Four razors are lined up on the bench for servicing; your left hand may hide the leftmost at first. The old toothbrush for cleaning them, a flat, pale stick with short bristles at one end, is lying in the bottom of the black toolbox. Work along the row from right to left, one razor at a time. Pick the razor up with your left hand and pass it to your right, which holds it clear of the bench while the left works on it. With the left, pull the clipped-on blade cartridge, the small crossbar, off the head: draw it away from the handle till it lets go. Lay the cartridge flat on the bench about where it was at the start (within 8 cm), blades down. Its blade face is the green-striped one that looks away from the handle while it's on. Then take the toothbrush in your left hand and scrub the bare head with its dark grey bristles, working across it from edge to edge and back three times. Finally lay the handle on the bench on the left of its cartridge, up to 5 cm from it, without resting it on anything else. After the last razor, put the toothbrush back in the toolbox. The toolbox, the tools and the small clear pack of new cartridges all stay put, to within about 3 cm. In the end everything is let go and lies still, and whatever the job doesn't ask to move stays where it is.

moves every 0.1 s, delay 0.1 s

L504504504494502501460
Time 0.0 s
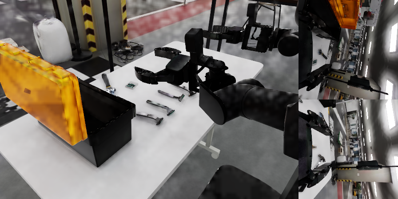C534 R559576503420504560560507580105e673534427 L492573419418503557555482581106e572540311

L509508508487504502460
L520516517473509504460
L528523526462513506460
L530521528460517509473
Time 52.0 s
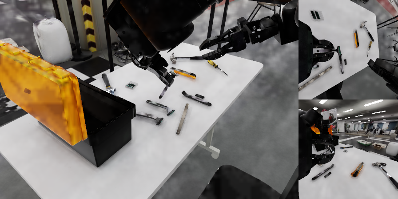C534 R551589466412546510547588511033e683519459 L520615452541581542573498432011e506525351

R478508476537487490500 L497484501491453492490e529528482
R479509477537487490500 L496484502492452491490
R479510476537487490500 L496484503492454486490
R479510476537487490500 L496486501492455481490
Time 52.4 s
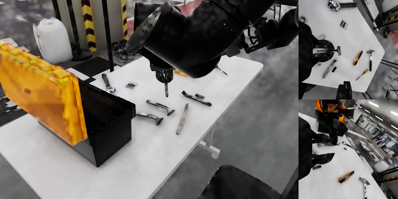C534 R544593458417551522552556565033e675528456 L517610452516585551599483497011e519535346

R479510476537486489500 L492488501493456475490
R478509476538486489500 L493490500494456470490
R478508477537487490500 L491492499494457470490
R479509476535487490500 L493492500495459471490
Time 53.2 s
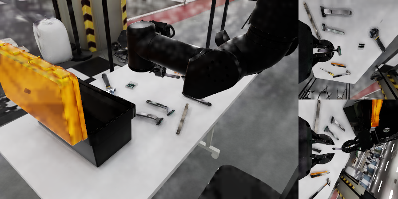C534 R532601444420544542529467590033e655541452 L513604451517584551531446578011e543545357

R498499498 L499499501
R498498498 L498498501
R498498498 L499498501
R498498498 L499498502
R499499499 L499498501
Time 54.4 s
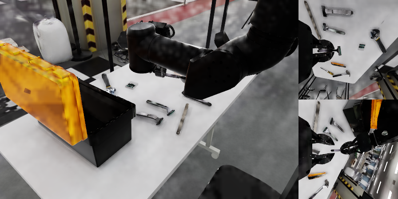C534 R530601443419543540527467590033e654542451 L513604451517584551530446579011e544545357

R476510516499499502500
R482508513
R489505508
R495503503500500500467
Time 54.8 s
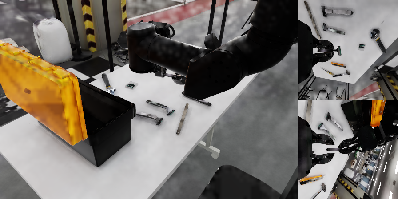C534 R523605448418543539527469591033e650543452 L513604451517584551530446579011e544545357

R498501503500500500467
R499501502500500500477
R499501501500500500488
R499501501500500500488
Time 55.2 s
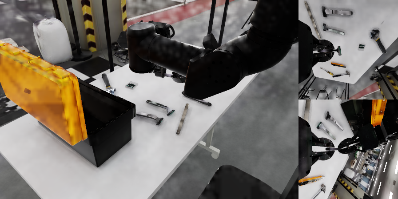C534 R522605448418542539527469591013e649543452 L513604451517584551530446579011e544545357

R500500501500500500488
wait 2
L501500501500500500540
L501500501500500500540
L500499499500500500540
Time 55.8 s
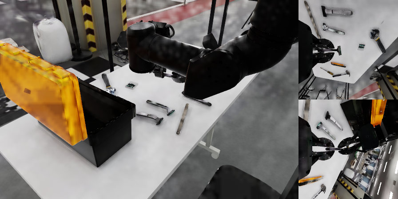C534 R522605448418542538527469591013e649543452 L513604452517584551530446579026e543545357

L499498498500500500524e488499485
R500498500494502502490 L498495494499500500512e486499481
R500497500489503503490 L497495490498501501505
R500492501477506507490 L497489492500500501500
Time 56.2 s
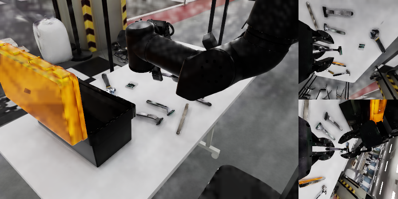C534 R522605448418543537529475592013e650543452 L513601451518584552530445578059e540545352

R500488502466509511490 L495487490500498501500
R501485505462512512490 L495487492502495500500e495500477
R502485505461512512490 L495487495504493500500e496500472
R501484505460512513490 L498490497504491500500
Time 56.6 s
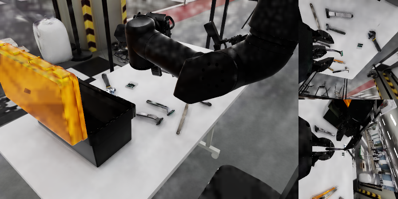C534 R522600448415547525540527587013e655542450 L511595449515582556526442578059e541546347

R501484505460512513490 L501489503507488499500
R501484504460512513490 L499491506510485499500e524504478
R501484504460512513490e511498479 L499492507511483499500e525503476
R501484504460512513490e509499479 L502496507509484499500
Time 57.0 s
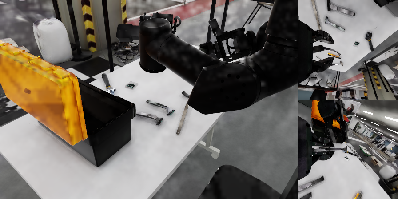C534 R521594449410541512542578547013e661541444 L510590451504573568511432573059e548547340

R501485505460512513490 L504496509509485498500
R501485505460512512490 L502498510508487498500e519500491
R501486504460511512490 L500502510506489498500e508499491
R501487503462511512490 L501506510503494500500
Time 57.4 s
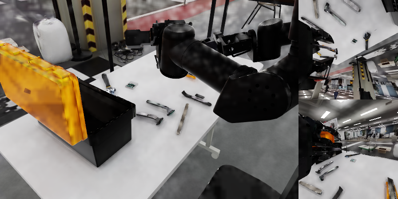C534 R521587450404528506527595485013e663540437 L510587456490564577494423563059e558548336

R502489504464511511490 L502508510501496500500
R502492503474507508490 L499509509e488499499
R502497502484504504490e501499501 L499508508e480499496
R501499502493503502490e502499506 L499507504
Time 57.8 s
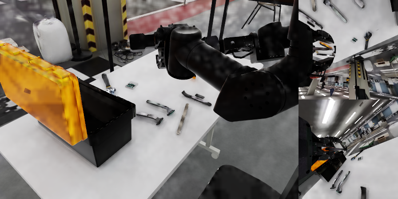C534 R521582451402518507510581442013e663540433 L510589460487562578490421561059e557548335

L501505503
R499499498 L499504500e490498496
L498502499e490498495
L499502499
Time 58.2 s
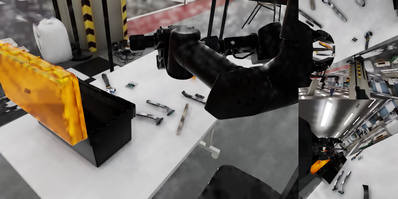C534 R522582452402517508508579439013e664540434 L510591461487562578491421561059e553548335

hold
L499501499
L499501499
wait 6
L499503502
L498505503499500501500
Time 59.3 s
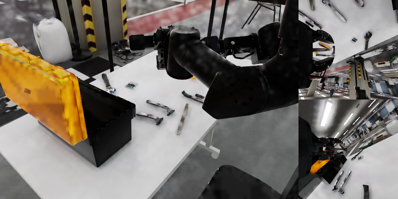C534 R521582451402517508508579439013e664540434 L509591461486562577491422562059e552547334

L497507507e487498503
L498508510499500501500e484498504
L499507507
L501503505
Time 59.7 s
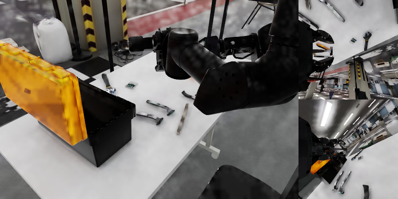C534 R521582451402517508508579439013e664540434 L508594463485563576492423563059e548547335

L500501503500500500460
L500500502500500500460e490498498
L501499502501500500460e490498497
L501500500500501501463
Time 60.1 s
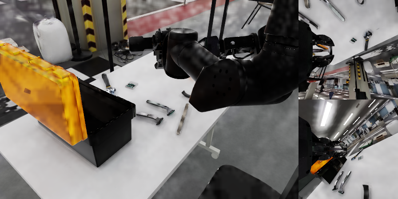C534 R522582451402517508508579439013e664540434 L508595464485564576492423563038e546547336

L501500500500500500463
L501500500500500500463
L499501501
L498502502
L494505505
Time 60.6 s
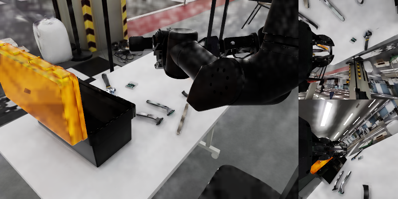C534 R522582451402517508508579439013e664540434 L508595465485563576493423563038e545546336

L489508508
L488507507e484497507
L492504507e484496505
L495503504
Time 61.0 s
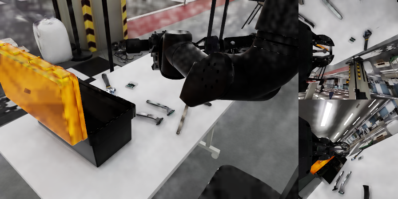C534 R521582451402517508508579439013e664540434 L505598467485563576492423563038e542546338

L498501502
hold
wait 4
R506500504 L495500498500501500490
R513499508 L490500497500502501490
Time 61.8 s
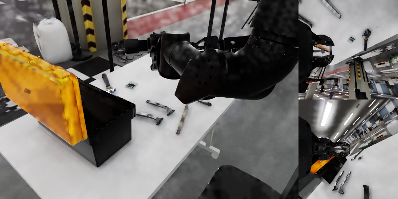C534 R522582452402517508508579439013e665540434 L504598468485563576493423563038e538545339

R528497519 L490503493497511505490
R540495527 L495506490494519509490
R549495534 L505511488491528514490
R551495534 L520515488490535517490
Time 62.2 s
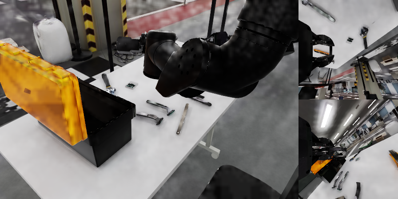C534 R533580460402516508508578438013e673534439 L503601464495567574513427567038e529541338

R549496533 L523516487489537518490
R547496531 L523516487489537518490
R534498522 L522515488489537518490
R523502515 L523515488489537518490
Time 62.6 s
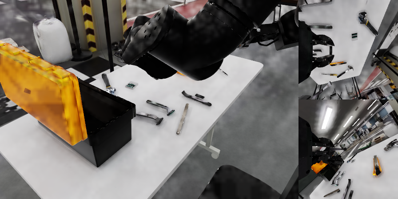C534 R552577472402516508507578439013e684524446 L513608458513579560564447556038e515533344

R511501506 L524514489489537518490
R505502503 L525514489489538517490e492486538
R502501500 L525515488489538517490e497487539
L525515489489537517490
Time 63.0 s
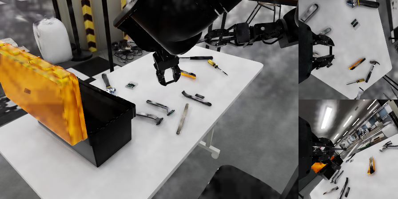C534 R556577475402517508508579439013e686521448 L523615453518591536595475517038e509526358

L525516488490537517490
L523517488490536517490
L517522489492526513490
L511526494495517508490
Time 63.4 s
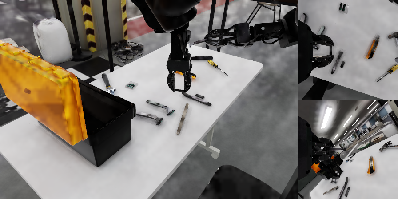C534 R556577475402517508508579439013e686521448 L532622448509598516595496469038e510521374

L502526495497508504490
L501521498499502502490
L499514499
L503508499
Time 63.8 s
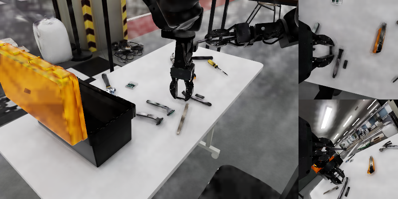C534 R556577475402517508508579439013e687521448 L533631447505599511592500460038e514521379

L502503501500501500517
L502502500500501500517
L501501500500500500515
L501500501500500500507
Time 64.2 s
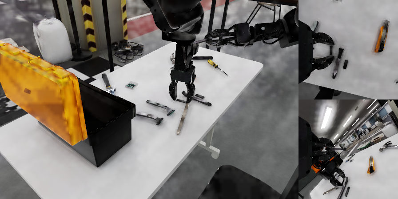C534 R556577475402517508508579439013e687521448 L534633446505599511591500459050e515522379

hold
L502499501
hold
hold
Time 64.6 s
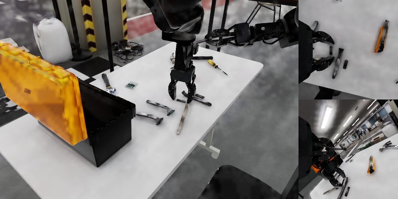C534 R556577475402517508508579439013e687521448 L534633447505599511591500459054e515522379

L501493500
L500487500
L497478491502499499476
L495472480503498499476
L493479460506497498482
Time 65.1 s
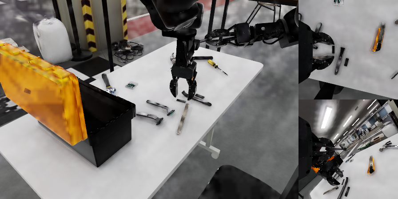C534 R556577475402517508508579439013e687521448 L534626444505599512592500460042e511521373

L495487446508497497494
L495494435507496496500
L498493439508496496500
L498495455506497497500
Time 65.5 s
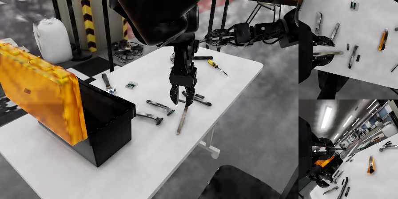C534 R556577475402517508508579439013e687521448 L531621422508597523594501465031e502520347

L501498469503498498500e501494460
L502499487e503499481
L502500495
hold
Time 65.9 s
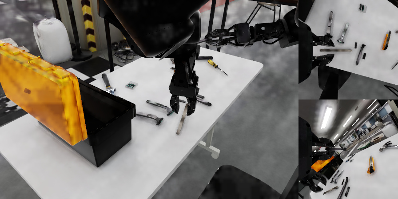C534 R556577475402517508508579439013e687521448 L530620411509596527595500468031e501517331

hold
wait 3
L500505501500500500495
L500511502500501500495
L502521503
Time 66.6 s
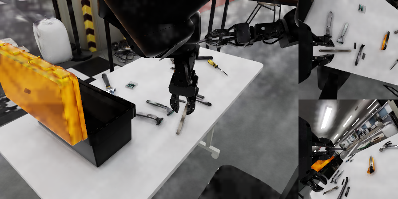C534 R556577475402517508508579439013e687521448 L530621412509595528595500468029e501518331

L504527504
L504523503
L503517501
L501510501
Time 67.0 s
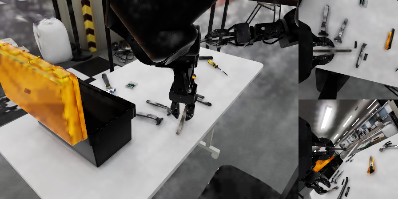C534 R556577475402517508508579439013e687521448 L531629414509595528594500467027e503521335

L502507499
L501504500500500500474
L502503499499500500473
L501502499499500500483
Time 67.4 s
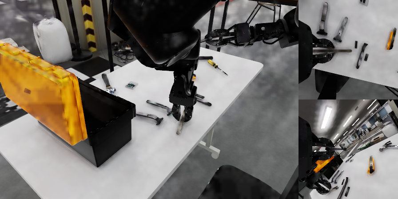C534 R556577475402517508508579439013e687521448 L531631415509595528594500467015e504522336

L501501499500500500489
L500501498500500500489
L500501498499500500489
L500501498
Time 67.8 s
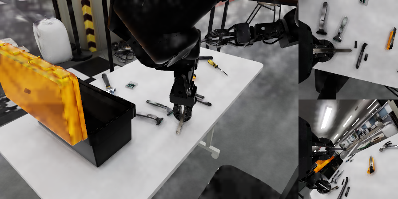C534 R556577475402517508508579439013e687521448 L531631415510595528594500467012e504522336

hold
hold
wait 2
R498503498506499498490 L500497499
R497505497512497497490 L500493499
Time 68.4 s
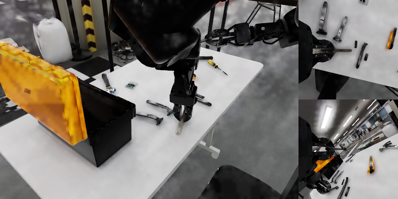C534 R556578475402517508509580440013e686521448 L531631415510596528594500467012e504522336

R492508492525495494490 L499483501
R488512488536493491490 L498473505
R484510485540492491490 L493464509504500499490
R484512484542492490490 L489460511506499498490
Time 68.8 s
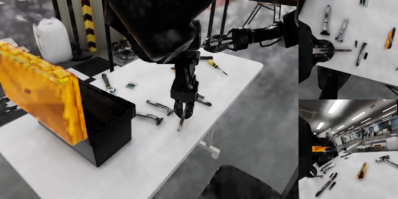C534 R554584472404526509524595480013e686522447 L532625413510596526594499467012e502519334

R483512483542492490490 L480459514509499497490
R483512482542491490490 L476459517511499495490
R483513483542491490490 L469459518512498495490
R485515484542492490490 L467459519512498495490e497481475
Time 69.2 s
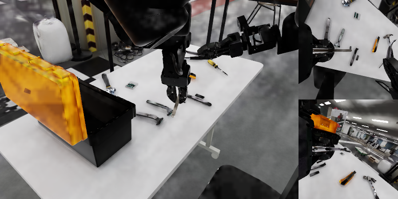C534 R548590466407534516537581546013e682527443 L524610417516591537595496468012e498511326

R485516483542492490490 L468462519512498496490e500485477
R485516483543491490490 L471464519512497495490
R484516484543491489490 L479475518510498496490
R484516484542492489490 L482484519508498498490
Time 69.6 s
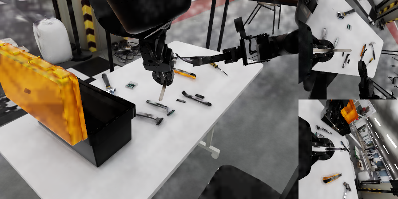C534 R543597460410535527537527589013e675533440 L513596424522583551595493470012e497505318

R484515484540492490490e478515493 L495497520504500498490
R485515485539492491490e478514493 L502507521
R489510490528495493490 L507509520
R492506492516496496490 L506510516
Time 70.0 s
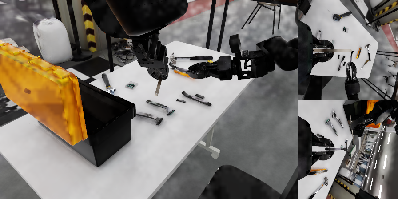C534 R538604455412529536526467591013e667538438 L511596431523580555595492471012e497507321

R494500496507498499490 L504507511
R497500499 L503504508
R498498499 L500501505
R498498499 L501499503
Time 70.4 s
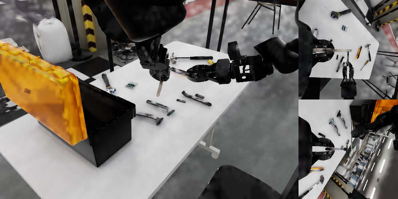C534 R537605454411528537523458588013e665539438 L513599435523580555595492471012e497510325

R497497499 L500498502
R497497499 L501498503
R498498500 L501498503
L500498503
